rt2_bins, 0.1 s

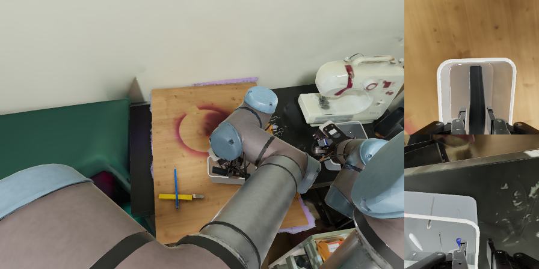R 570 -496 48, 55 -18 -82, 17 98 -10, 29. L 537 -149 54, -8 17 -98, -97 23 12, 30. Camera 189 5 785, 57 -10 -82, -17 -99 1

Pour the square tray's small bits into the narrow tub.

0 128 128 128 128 128 128 168 128 128 128 128 128 128 168
